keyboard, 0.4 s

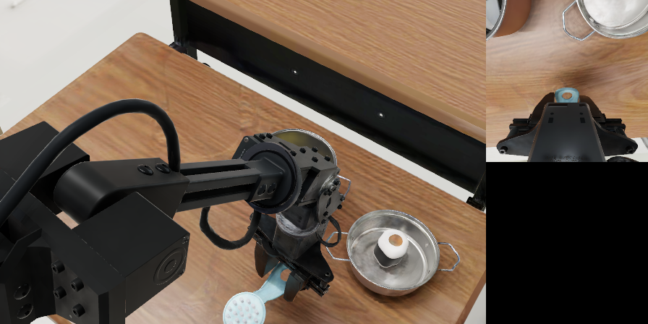R 39 554 291, -10 99 -7, 71 2 -70, 28. Camera 613, 0 78 62, 100 0 0

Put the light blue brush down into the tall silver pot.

> d5 r30 w26 i10 q11 l2 x14
